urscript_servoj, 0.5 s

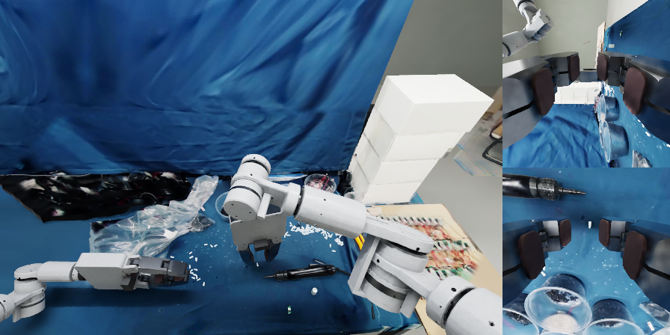R joints 152 -109 16 63 53 -102 64, 437 -46 57, 1 -6 -100, -17 98 -6, 50. L joints -87 -61 113 -57 54 -88 41, 345 178 148, 1 -100 -1, 0 1 -100, 36. Torso joints 362. Base. Camera 58 1 864, 72 -1 -70, 0 -100 2
servoj([2.6511, -1.9033, 0.2744, 1.0931, 0.9264, -1.7743, 1.1091]) # right
rq_move(128) # right
servoj([-1.5125, -1.0687, 1.9678, -0.9875, 0.9468, -1.5396, 0.7243]) # left
rq_move(164) # left
set_torso([0.362])
set_base([0.000, 0.000, 0.0000])

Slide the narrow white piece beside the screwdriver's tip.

servoj([2.6483, -1.8919, 0.2606, 1.1056, 0.9222, -1.7658, 1.0782]) # right
rq_move(181) # right
rq_move(166) # left
set_base([0.000, 0.000, 0.0003])
